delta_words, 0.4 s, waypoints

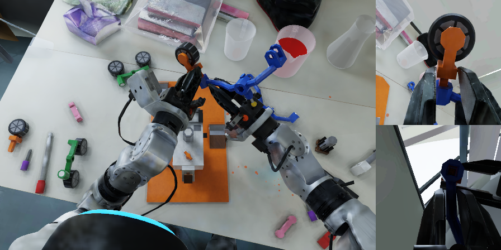R 52 457 265, -73 -14 67, -66 -12 -74, 10. L 9 448 284, 38 12 92, 58 -80 -14, 18. Camera 682, 0 93 37, 100 0 0

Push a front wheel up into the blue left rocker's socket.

R left 2 up 9 tipaway 1 tipleft 1 close 10 L right 11 down 11 near 10 tipnear 1 cw 1 close 15
